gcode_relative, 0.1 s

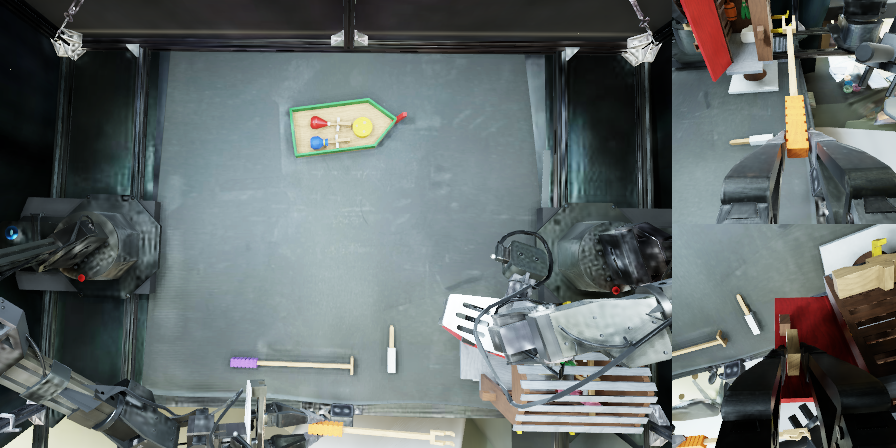R -114 -196 218, -12 4 -99, -30 -95 0, 9. L -274 39 192, -2 -96 -26, -100 2 0, 16. Camera -6 -1 870, 7 2 -100, 2 -100 -2

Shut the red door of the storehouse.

T1 G91 G1 X-3.5 Y1.7 Z0.0 A-0.1 B0.4 C4.0 S5.3
T2 G91 G1 X0.0 Y0.0 Z-0.4 A0.0 B0.0 C0.0 S0.0
